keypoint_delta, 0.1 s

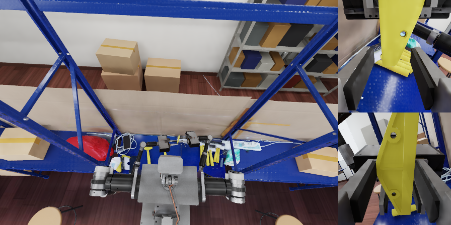R 119 1192 463, -98 -15 -14, -18 33 93, 29. L 94 1230 453, 98 17 14, 18 -31 -93, 29. Camera 1464, 2 85 53, 100 -2 0

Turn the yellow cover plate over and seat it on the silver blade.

R500500500499501504501498496 L500499500499505504501501494
